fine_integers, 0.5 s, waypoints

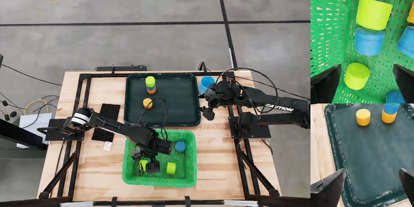R 85 -209 191, 23 68 -69, 95 -32 -1, 62. L -173 22 118, -25 -12 -96, 95 14 -27, 61. Camera -301 4 1036, 42 1 -91, -1 -100 -1
8530,-20872,19065,-20619,-14695,-8679,6154,-17283,2168,11778,-19543,-22776,3889,6123

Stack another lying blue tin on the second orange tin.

8542,-20871,19081,-20645,-14693,-8679,6232,-17540,2546,9130,-20616,-21829,3513,6234
